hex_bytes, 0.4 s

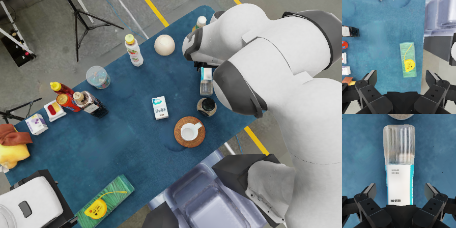R 185 914 419, 0 98 -18, -100 1 6, 85. L -243 471 -102, 0 100 1, 59 1 -81, 85. Camera 985, 0 98 21, 100 0 0

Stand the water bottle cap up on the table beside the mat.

8037FE8B6800800800005800800800800800800005
